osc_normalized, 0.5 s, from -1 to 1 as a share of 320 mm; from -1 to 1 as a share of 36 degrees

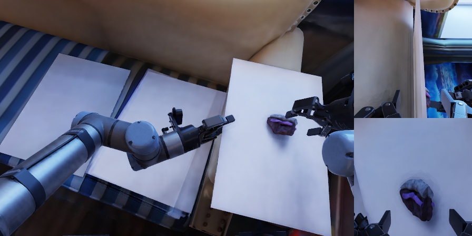R 365 -353 293, 21 37 -91, -44 -79 -42, 87. L 397 -177 231, 35 -94 -1, 2 0 100, 64. Camera 122 -2 875, 42 -2 -91, -2 -100 1

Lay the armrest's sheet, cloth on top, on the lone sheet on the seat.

[-0.010, -0.031, 0.068, 0.000, 0.000, 0.000, -1.00, 0.000, 0.000, 0.000, 0.000, 0.000, 0.000, -0.45]
